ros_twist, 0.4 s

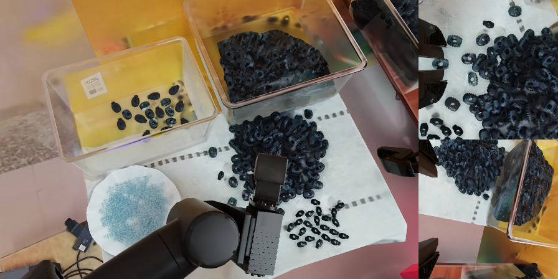R 327 -375 175, 57 8 -82, 19 -98 4, 82. L 316 -96 18, 31 -14 -94, -53 -85 -5, 16. Camera 172 46 879, 35 -14 -92, -37 -93 0

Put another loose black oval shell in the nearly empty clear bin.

right_twist: {linear: {x: 0.000, y: 0.000, z: 0.000}, angular: {x: 0.00, y: 0.00, z: 0.00}}
right_gripper: {position: 0.082}
left_twist: {linear: {x: 0.043, y: 0.048, z: 0.138}, angular: {x: 0.04, y: 0.00, z: -0.06}}
left_gripper: {position: 0.000}
